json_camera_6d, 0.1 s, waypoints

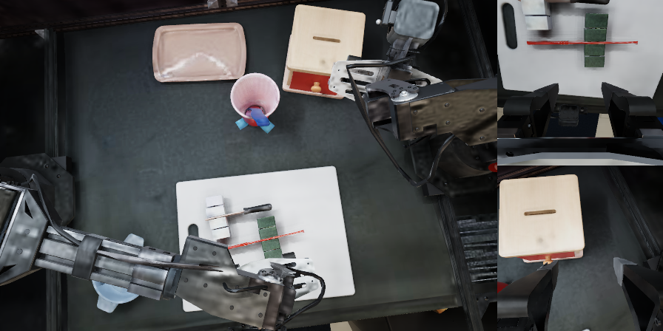R 210 -161 548, 15 -48 86, 98 20 -6, 60. L 25 183 555, 2 18 98, 98 -20 2, 56. Camera 714, -1 -19 -98
{"right": {"position": [0.210, -0.161, 0.548], "rotation": [0.149, -0.853, -0.501, 0.977, 0.204, -0.057], "gripper": 0.060}, "left": {"position": [0.025, 0.183, 0.555], "rotation": [-0.204, -0.962, 0.181, 0.979, -0.204, 0.017], "gripper": 0.056}}

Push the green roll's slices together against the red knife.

{"right": {"position": [0.211, -0.153, 0.537], "rotation": [0.124, -0.860, -0.494, 0.984, 0.172, -0.053], "gripper": 0.061}, "left": {"position": [0.009, 0.193, 0.540], "rotation": [-0.197, -0.963, 0.184, 0.980, -0.198, 0.016], "gripper": 0.059}}
